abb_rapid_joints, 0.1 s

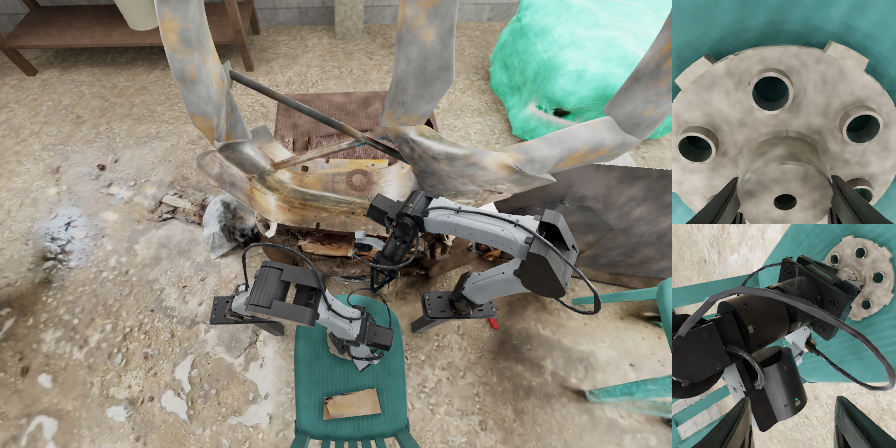R joints 54 81 58 -68 -48 -1, 28 -55 656, -62 41 -67, 54 -39 -74, 41. L joints -104 119 57 -31 0 42, -72 21 426, 2 7 -100, -56 83 4, 42. Camera -166 47 1362, 46 0 -89, -2 -100 -1
T_ROB_R: MoveAbsJ [54.5,81.5,57.6,-67.7,-47.9,-0.9], vmax, fine, tool0;
T_ROB_R: g_MoveTo 40.5;
T_ROB_L: MoveAbsJ [-104.3,119.1,56.6,-31.3,-0.2,42.2], vmax, fine, tool0;
T_ROB_L: g_MoveTo 42.3;

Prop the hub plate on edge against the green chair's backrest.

T_ROB_R: g_MoveTo 39.9;
T_ROB_L: MoveAbsJ [-108.4,110.8,57.8,-37.7,-6.7,41.9], vmax, fine, tool0;
T_ROB_L: g_MoveTo 0.0;
